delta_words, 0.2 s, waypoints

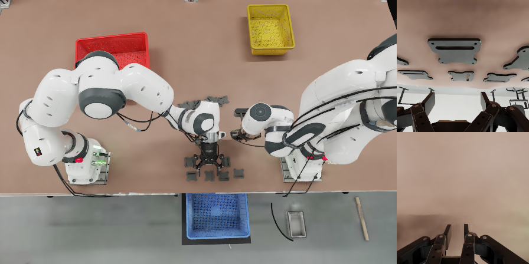R 220 1074 298, 1 100 0, 100 -1 2, 23. L 49 1087 128, 0 58 -82, 100 3 3, 79. Camera 1128, 0 95 30, 100 0 0

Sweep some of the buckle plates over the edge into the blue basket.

R right 0 close 1 L left 1 up 3 away 1 tipaway 0 open 1
